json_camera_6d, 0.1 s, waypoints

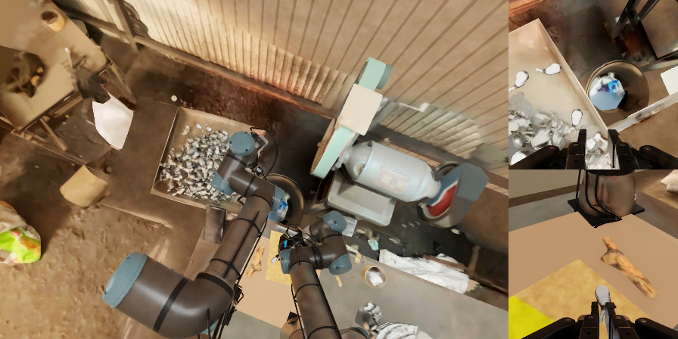R 105 347 1160, -56 56 61, -61 -78 17, 11. L -13 -16 1166, 8 21 98, 67 71 -21, 27. Camera 1234, 1 -21 -98
{"right": {"position": [0.105, 0.347, 1.160], "rotation": [-0.570, 0.277, -0.773, -0.605, -0.778, 0.167], "gripper": 0.011}, "left": {"position": [-0.013, -0.016, 1.166], "rotation": [0.735, -0.672, 0.085, 0.673, 0.710, -0.205], "gripper": 0.027}}

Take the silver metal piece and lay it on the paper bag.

{"right": {"position": [0.104, 0.349, 1.163], "rotation": [-0.569, 0.278, -0.774, -0.606, -0.778, 0.166], "gripper": 0.000}, "left": {"position": [-0.033, -0.125, 1.230], "rotation": [0.973, -0.224, 0.045, 0.229, 0.951, -0.208], "gripper": 0.026}}
